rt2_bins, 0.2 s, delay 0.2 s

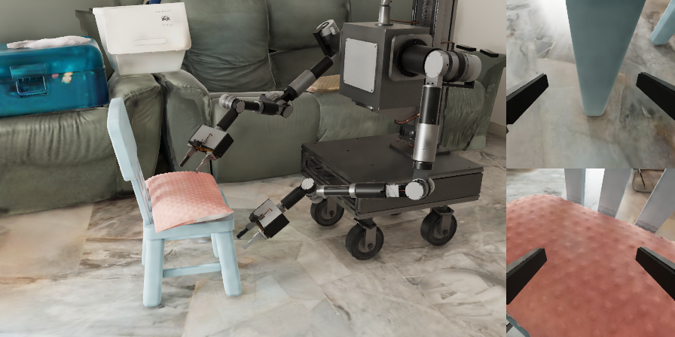R 821 20 102, 72 31 -62, 39 -92 0, 82. L 690 212 -116, 80 -3 -60, -8 -99 -6, 82. Base. Camera 1182 1709 719, -31 -89 -34, -94 33 0

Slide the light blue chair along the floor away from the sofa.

1 128 128 128 128 128 128 0 128 128 128 128 128 128 0 128 128 128
